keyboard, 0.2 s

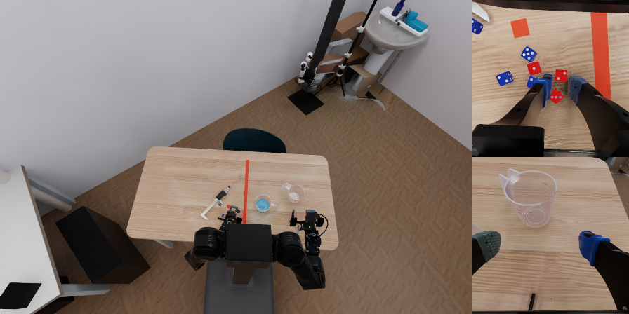R 361 1247 341, 2 49 87, 100 -1 -2, 95. L -4 1332 323, 11 89 44, 97 0 -24, 22. Camera 1347, 0 88 47, 100 0 0

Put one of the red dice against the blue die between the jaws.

L> f1 s1 x2
